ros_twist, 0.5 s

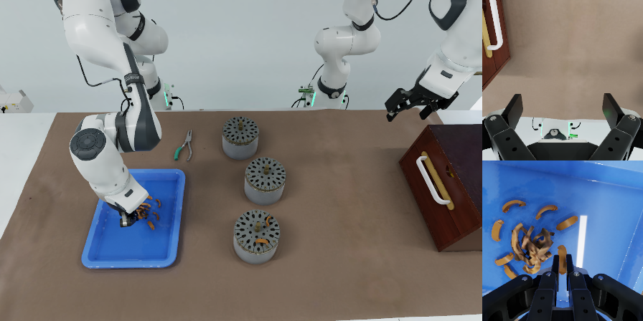R 644 -350 69, -1 0 -100, 99 13 -1, 10. L 518 393 330, -14 0 -99, 4 -100 0, 88. Camera 1037 -77 865, -59 5 -80, 5 100 3

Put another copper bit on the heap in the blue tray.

right_twist: {linear: {x: 0.001, y: 0.001, z: -0.054}, angular: {x: 0.00, y: 0.00, z: 0.00}}
right_gripper: {position: 0.000}
left_twist: {linear: {x: 0.000, y: 0.000, z: 0.000}, angular: {x: 0.00, y: 0.00, z: 0.00}}
left_gripper: {position: 0.088}
